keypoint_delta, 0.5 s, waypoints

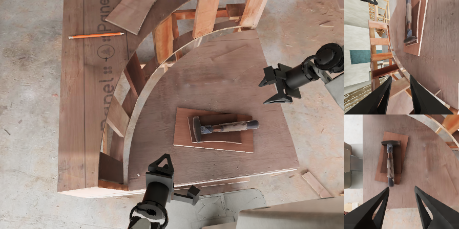R 344 673 341, -46 88 -4, -10 0 99, 58. L 33 686 120, 25 50 83, 2 85 -52, 42. Camera 618, 7 93 36, 100 -7 0

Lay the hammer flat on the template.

done
